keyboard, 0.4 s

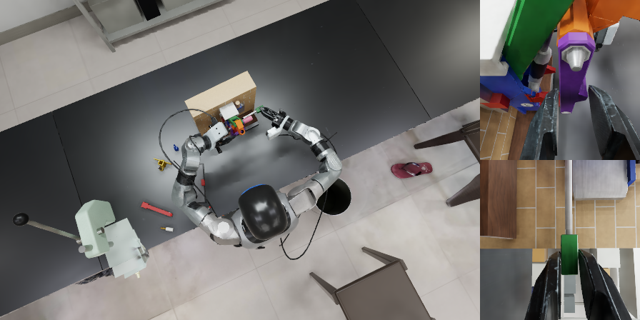R 79 1038 435, -86 2 52, -1 -100 3, 13. L -40 990 320, 76 49 43, 48 2 -88, 23. Camera 1189, -1 98 22, 100 1 0

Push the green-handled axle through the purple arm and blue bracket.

R> x13 L> x7
